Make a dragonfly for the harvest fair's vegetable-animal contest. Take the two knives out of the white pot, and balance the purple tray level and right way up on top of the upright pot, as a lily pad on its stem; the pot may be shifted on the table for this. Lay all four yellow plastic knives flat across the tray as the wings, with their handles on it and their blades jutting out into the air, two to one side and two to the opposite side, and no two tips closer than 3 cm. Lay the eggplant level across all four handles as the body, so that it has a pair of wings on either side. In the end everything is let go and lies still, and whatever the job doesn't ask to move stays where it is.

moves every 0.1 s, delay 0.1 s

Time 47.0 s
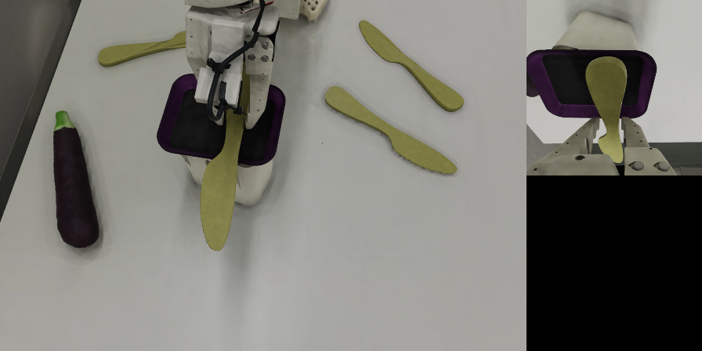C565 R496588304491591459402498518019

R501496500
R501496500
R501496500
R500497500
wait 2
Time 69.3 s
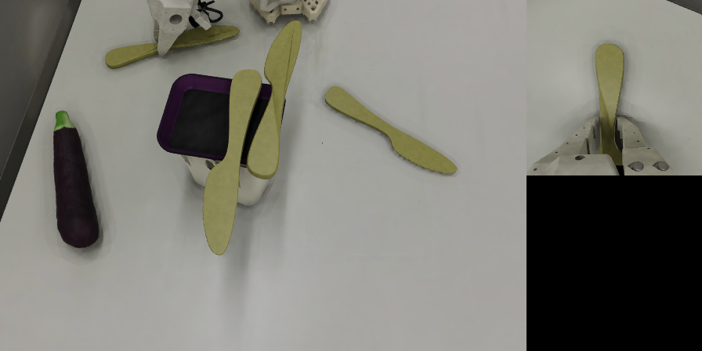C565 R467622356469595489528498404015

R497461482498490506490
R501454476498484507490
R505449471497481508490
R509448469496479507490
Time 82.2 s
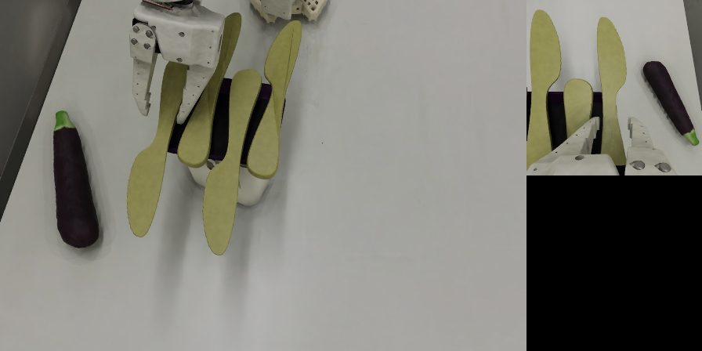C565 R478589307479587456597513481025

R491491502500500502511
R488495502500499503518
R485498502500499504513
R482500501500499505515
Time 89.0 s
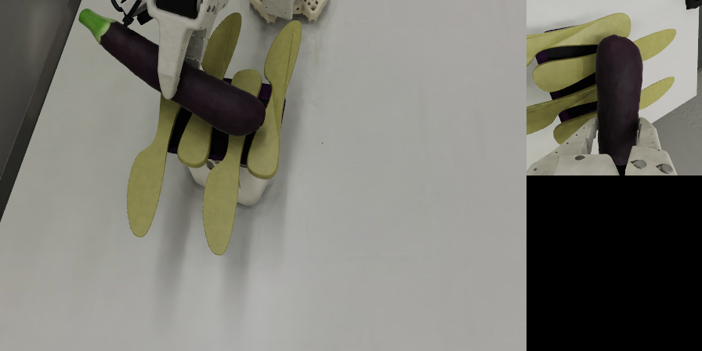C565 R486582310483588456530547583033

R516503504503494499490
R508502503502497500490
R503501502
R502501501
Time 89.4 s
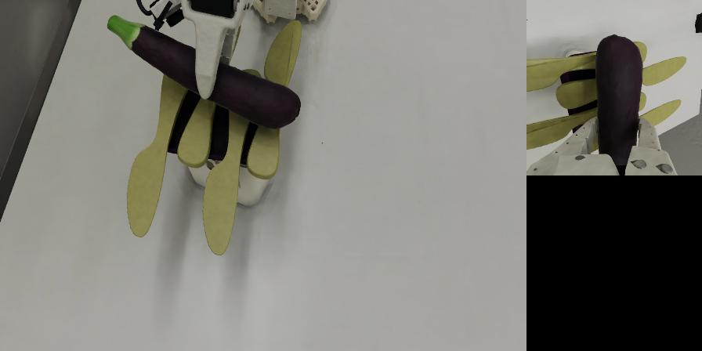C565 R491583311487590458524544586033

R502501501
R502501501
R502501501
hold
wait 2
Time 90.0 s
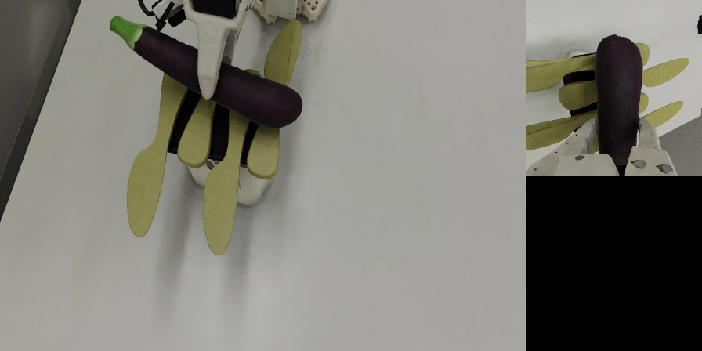C565 R491583311487590459524543587033

hold
R499499499499499501508
R498499499499498502500
R498499499499496503500
R497499500498496504500
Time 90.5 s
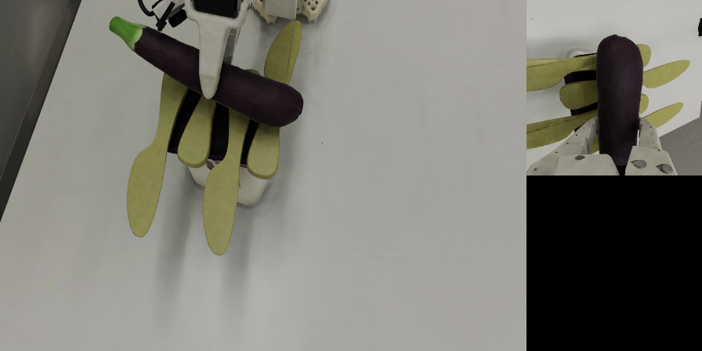C565 R491583311487590459521543588033

R497500500498495504500
R497500500498495504500
R497502499498499502500
R498504499497504499500
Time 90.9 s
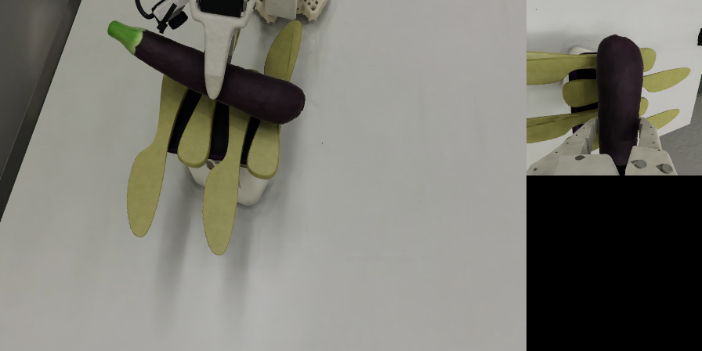C565 R492584311487589457511545589034

R498505499498506498500
R497506499499507497500
R497507500499507497500
R498508500499507497500
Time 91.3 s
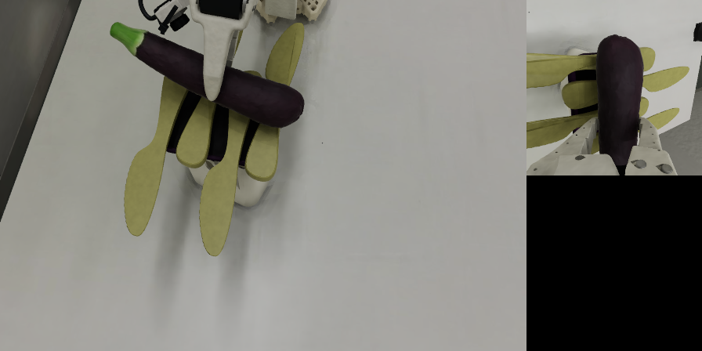C565 R491584311486588454516548586034

R498507500500506497500
R497505499500504498500
R498504499
R498504500
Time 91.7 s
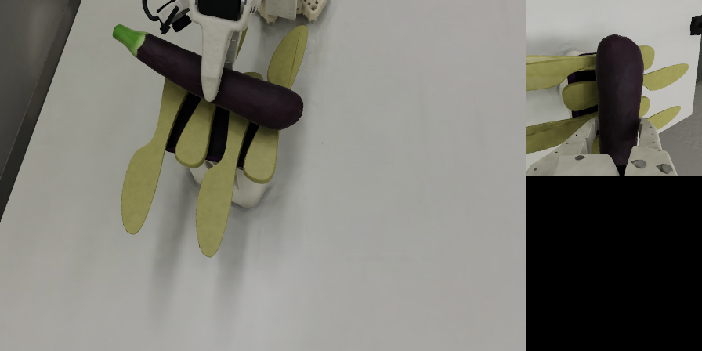C565 R491585311485587452522550584034

R498503500
R498503500
R498503500
R499502500
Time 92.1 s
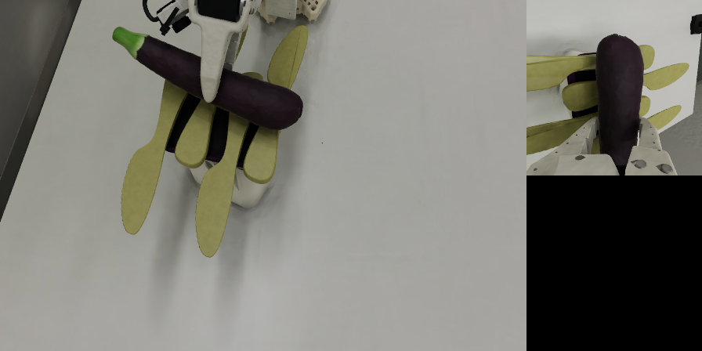C565 R491585311485587452523550584034

hold
hold
R499501500501500500509
hold
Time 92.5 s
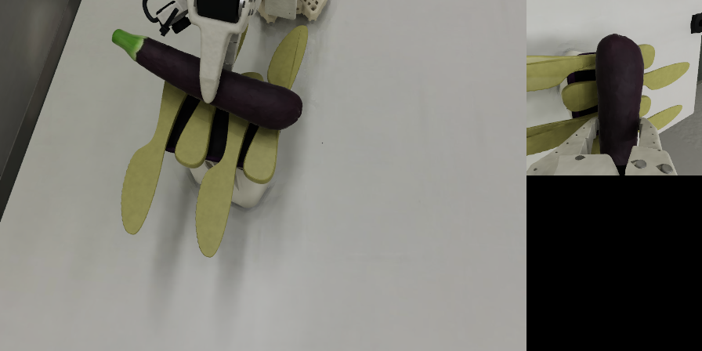C565 R491586311485587453523549584034

R500501500500501499500
R501501500
R500501499499502499500
R501501500499502499500
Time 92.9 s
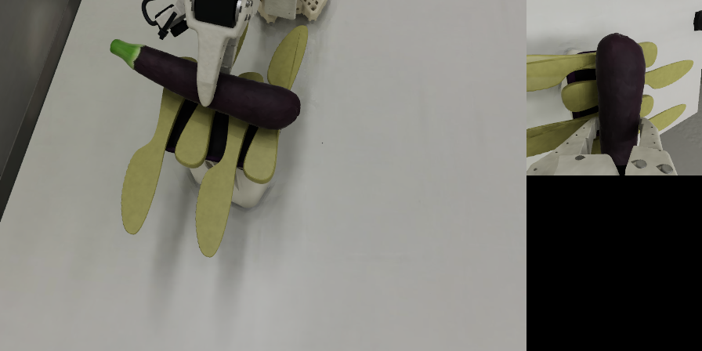C565 R490587311485587454525548584035

R502500500499501499500
R502500500
hold
hold
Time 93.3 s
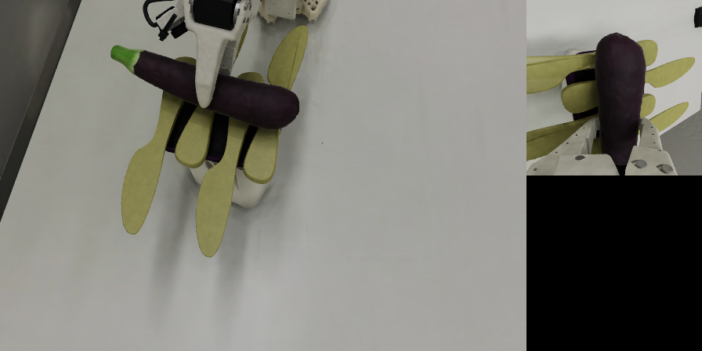C565 R490587311485587454528548583035

R501498499
R501498499
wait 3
R500499500
hold
R500499500500501500514
R500499500500501500506
R500499500500500500509
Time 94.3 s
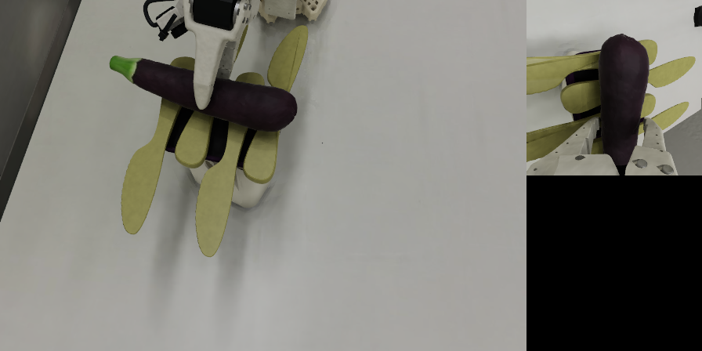C565 R490587311485587454529548583041

R500499500500500500505
R500499500501500500511
R500500501501500500509
R500499500500500500510
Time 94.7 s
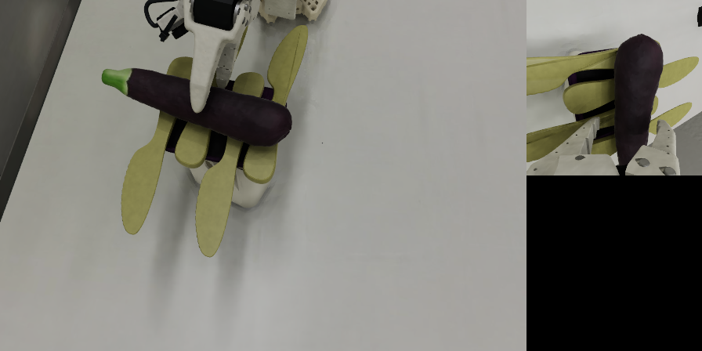C565 R490588312486588455529547584051

R500498500499500500506
R501493503
R502487506498500501500
R504480513495500502500
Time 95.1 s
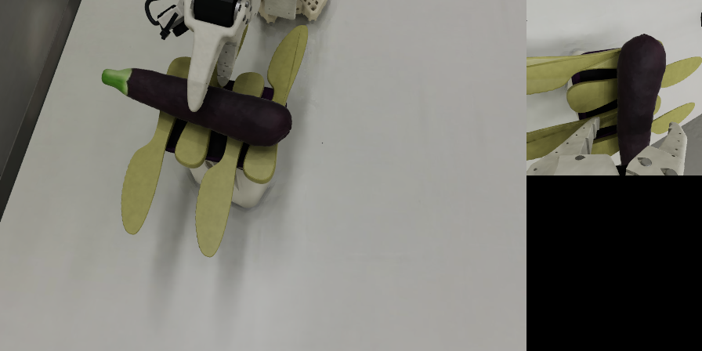C565 R491587313486589457529545584059

R506475518493500502500
R507477521490500503500
R507481522488500504500
R506488520490500503500
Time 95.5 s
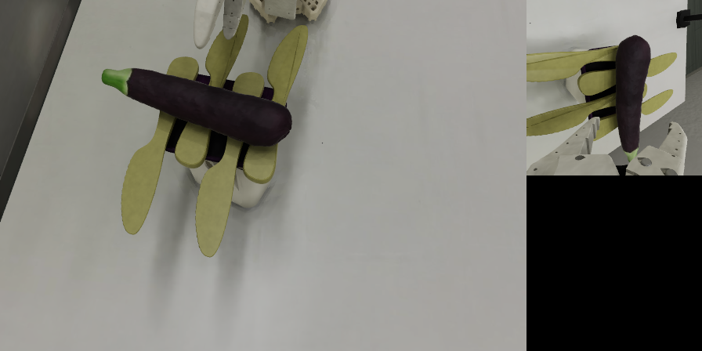C565 R493577319482582445527558577059

R505493517493500502500
R504496512496500501500
R503499508498500501500
R501502504
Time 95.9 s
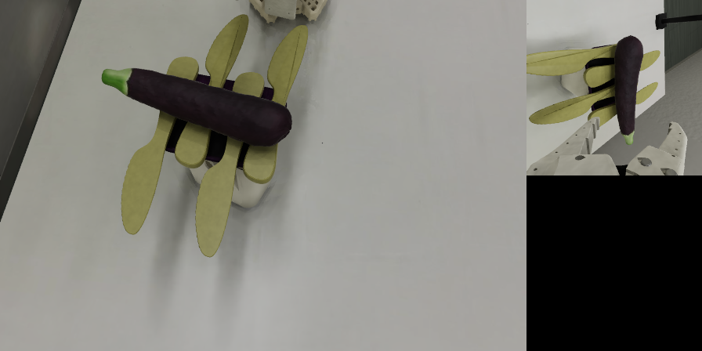C565 R495573325479574436525567570059

R500502502
R501503501
R501503501
R500503501
R500503501
R500503501
R500503501
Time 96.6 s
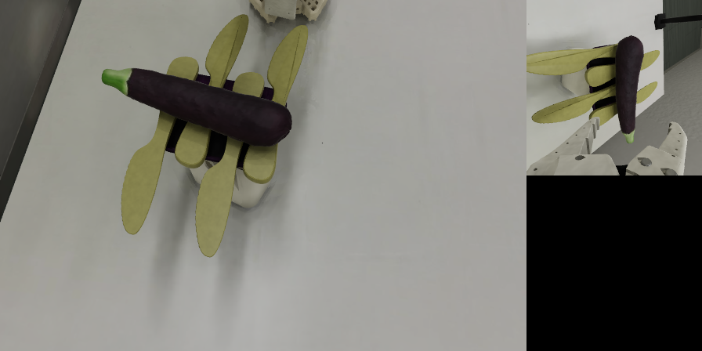C565 R495573326479574436524567570059

hold
hold
hold
hold
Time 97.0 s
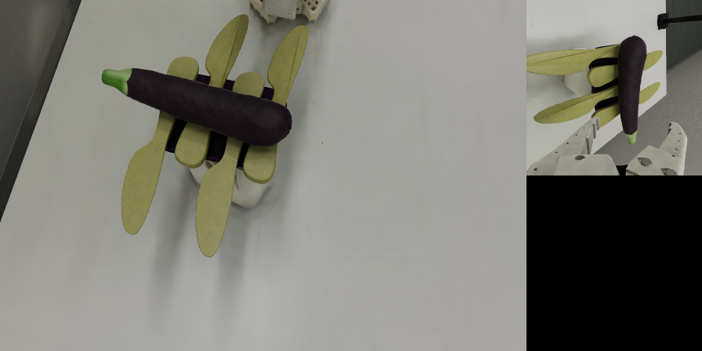C565 R495573326479575437525566571059

hold
hold
hold
hold
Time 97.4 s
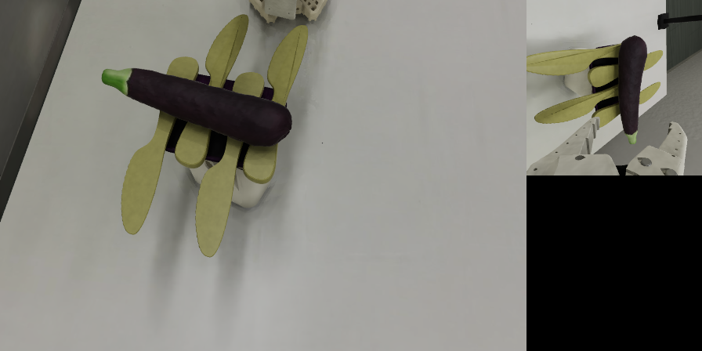C565 R495574326479575437525566571059

hold
hold
hold
hold
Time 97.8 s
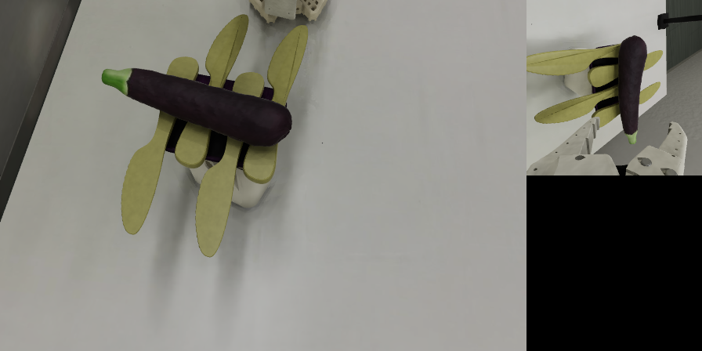C565 R495573326479575437525566571059

hold
hold
hold
hold
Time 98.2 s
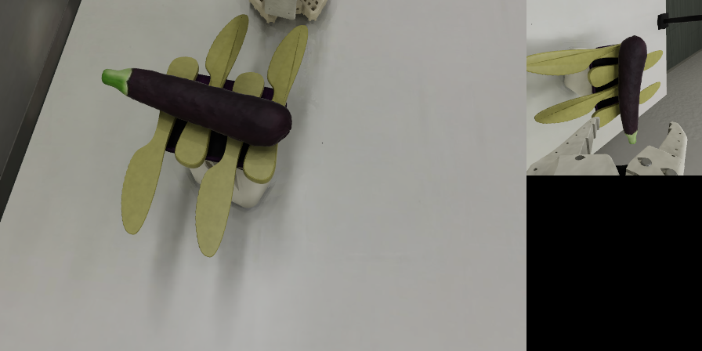C565 R495573326479575437525566571059

done
